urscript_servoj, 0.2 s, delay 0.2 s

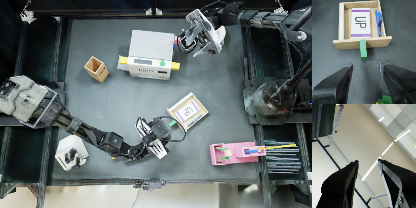R joints -46 11 29 101 111 23, 76 -114 332, -77 53 36, -64 -60 -49, 31. L joints -29 31 6 64 51 -108, -114 -42 59, 46 -60 -65, -80 -61 0, 41. Camera -236 -4 906, 25 0 -97, -1 -100 0
servoj([-0.8063, 0.1906, 0.4988, 1.7559, 1.9399, 0.3959]) # right
rq_move(125) # right
servoj([-0.5007, 0.5330, 0.1134, 1.1155, 0.8851, -1.8931]) # left
rq_move(82) # left

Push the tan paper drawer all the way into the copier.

servoj([-0.7852, 0.2527, 0.4237, 1.5711, 1.9743, 0.1221]) # right
rq_move(126) # right
servoj([-0.4587, 0.5921, 0.0807, 1.1511, 0.8434, -1.9111]) # left
rq_move(83) # left
